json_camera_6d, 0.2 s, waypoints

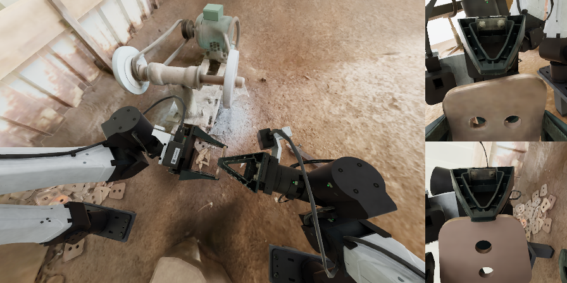R 33 50 288, -94 -24 23, 18 21 96, 97. L 10 43 286, 95 25 -19, -28 95 -14, 69. Camera 601, -9 -41 -91
{"right": {"position": [0.033, 0.050, 0.288], "rotation": [0.276, -0.949, 0.156, 0.181, 0.210, 0.961], "gripper": 0.097}, "left": {"position": [0.010, 0.043, 0.286], "rotation": [-0.146, -0.181, -0.973, -0.277, 0.951, -0.136], "gripper": 0.069}}

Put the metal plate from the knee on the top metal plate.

{"right": {"position": [0.029, 0.047, 0.278], "rotation": [0.275, -0.951, 0.139, 0.174, 0.192, 0.966], "gripper": 0.098}, "left": {"position": [0.009, 0.042, 0.284], "rotation": [-0.151, -0.172, -0.973, -0.274, 0.954, -0.126], "gripper": 0.051}}
